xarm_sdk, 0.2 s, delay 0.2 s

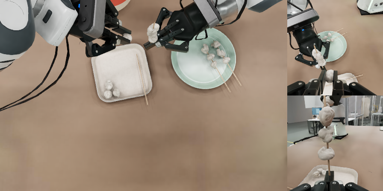R 275 -54 98, -47 86 -21, 88 48 -1, 2. L 247 10 227, -3 -68 -73, -100 6 -2, 16. Camera 1 -1 858, 19 -5 -98, 0 -100 5
right.set_servo_cartesian([275.0, -53.8, 98.3, -177.6, -77.7, 116.0])
right.set_gripper_position(24)
left.set_servo_cartesian([247.4, 9.6, 227.4, -178.5, -43.0, -94.4])
left.set_gripper_position(156)

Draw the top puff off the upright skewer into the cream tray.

right.set_servo_cartesian([275.0, -53.8, 98.3, -177.3, -77.7, 115.9])
right.set_gripper_position(1)
left.set_servo_cartesian([224.5, 47.3, 98.3, -179.6, -36.7, -98.4])
left.set_gripper_position(40)
